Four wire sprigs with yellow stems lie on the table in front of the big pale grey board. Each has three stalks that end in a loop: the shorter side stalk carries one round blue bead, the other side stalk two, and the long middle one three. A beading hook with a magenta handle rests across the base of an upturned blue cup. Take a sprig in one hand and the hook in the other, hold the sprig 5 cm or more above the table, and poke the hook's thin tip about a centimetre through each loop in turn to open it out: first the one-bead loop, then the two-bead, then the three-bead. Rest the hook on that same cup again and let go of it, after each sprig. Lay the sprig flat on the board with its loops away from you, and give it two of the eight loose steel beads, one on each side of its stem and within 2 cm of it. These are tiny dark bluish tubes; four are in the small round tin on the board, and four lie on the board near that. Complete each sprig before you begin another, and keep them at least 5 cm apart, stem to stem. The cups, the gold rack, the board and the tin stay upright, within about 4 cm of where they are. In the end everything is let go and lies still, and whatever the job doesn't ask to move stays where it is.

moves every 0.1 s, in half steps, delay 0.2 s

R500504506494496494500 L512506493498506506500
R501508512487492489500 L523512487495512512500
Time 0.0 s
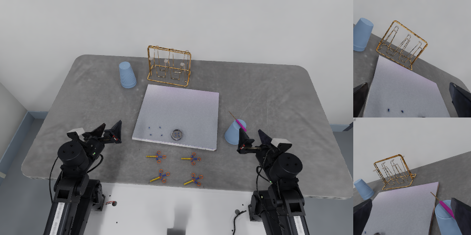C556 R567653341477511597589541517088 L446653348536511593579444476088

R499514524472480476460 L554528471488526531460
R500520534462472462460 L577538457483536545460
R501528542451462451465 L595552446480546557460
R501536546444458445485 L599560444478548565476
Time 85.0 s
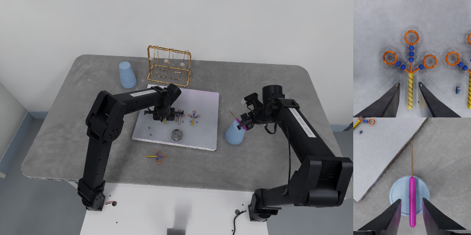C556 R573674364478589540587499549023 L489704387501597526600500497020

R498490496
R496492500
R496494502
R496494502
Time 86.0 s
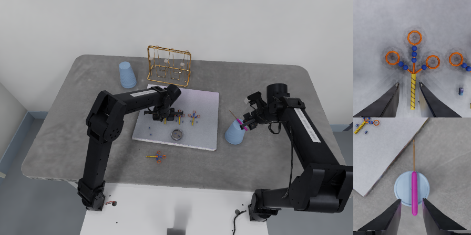C556 R573671362477589540587500549023 L489705387500597526600501497020

L500486500
L506474496500496500500
L509464491500490498500
L528468466496470496500
L541482445490452495500
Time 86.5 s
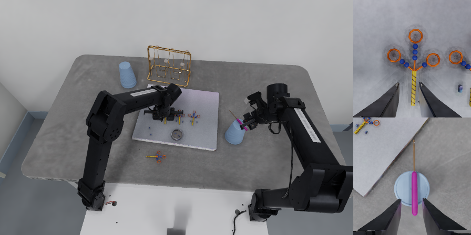C556 R573671362477589540587500549023 L489703386499597525600502499020

L557494418484430495491
L564500406480416493491
L555500412482420495495
L544498427484432495500
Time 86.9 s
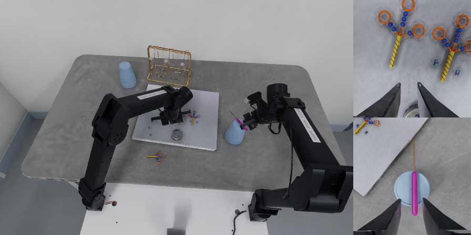C556 R573671362477589540587500549023 L498699376494598518596500529015

L521498457490454499500
L509500477494474498500
L501500492496488500500
L500498496
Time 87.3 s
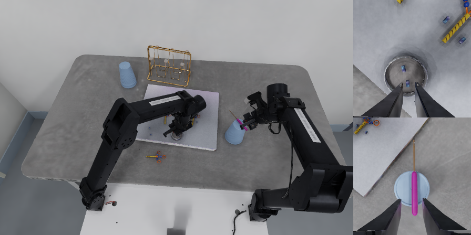C556 R573671362477589540587500549023 L506699364492599509579501561012

L500498496
L498498496
hold
L500500496
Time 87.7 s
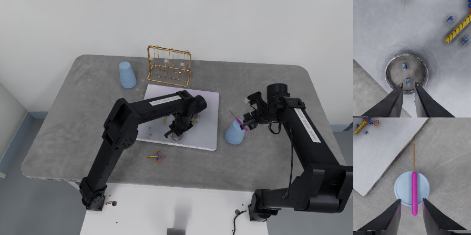C556 R573671362477589540587500549023 L506699364491599508577501564012

hold
hold
hold
L500504498
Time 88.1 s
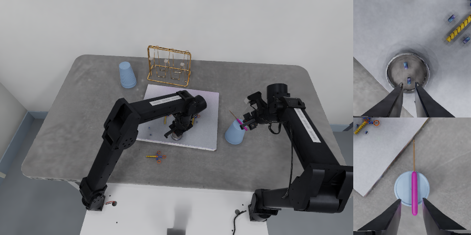C556 R573671362477589540587500549023 L506699364491599507577502564012

L500510498500502498500
L500522498
L500530498
L502524502
L502518502
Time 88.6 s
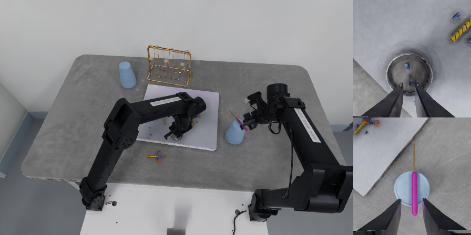C556 R573671362477589540587500549023 L506702363492599507577502564012

L500510502
L498508500
L498508500
L498508500
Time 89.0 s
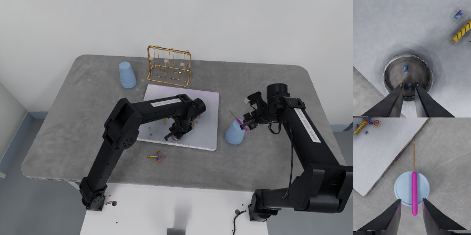C556 R573671362477589540587500549023 L506704363492599507577501564012

L498508500500502502488
L498508500500502502488
L498506498
L496506498
L496506498
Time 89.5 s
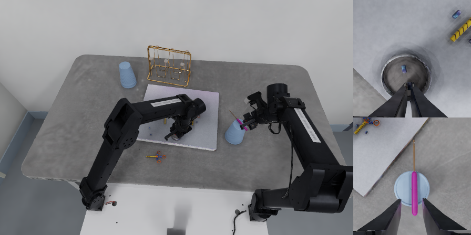C556 R573671362477589540587500549023 L507704364493599508577501564003

L498498498
L498488498
L496474502500504500498
L492460506500506500498
L484462529500524500498
L477468550502542498498
L463480574502566498498
L455482589502584496498
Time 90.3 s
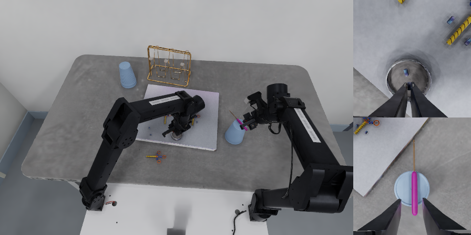C556 R573671362477589540587500549023 L504701366492599507583503556003

L461488589502584496498
L469496576502576496498
L487508547502552496498
L498516530504532494498
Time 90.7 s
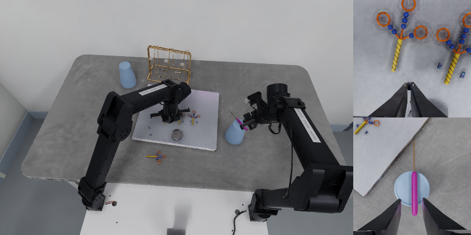C556 R573671362477589540587500549023 L495701380495600508599504514003

L507516516504516494498
L507514510502506496498
L506504508
L506498508
